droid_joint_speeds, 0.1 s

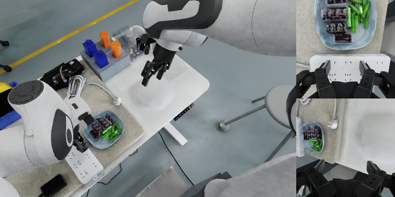R joints -12 -1 -1 -131 28 117 -83, 475 -268 188, -6 44 -90, 16 -88 -44, 85. L joints -12 1 -9 -138 -1 140 19, 455 68 127, 0 -2 -100, -100 -10 1, 59. Camera 143 0 781, 40 -30 -86, -59 -80 1

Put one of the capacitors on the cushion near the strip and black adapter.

[-0.03, 0.02, -0.03, 0.06, -0.04, -0.08, 0.00, 0.00, -0.07, 0.12, -0.02, 0.09, 0.03, 0.02, -0.11, 0.30]
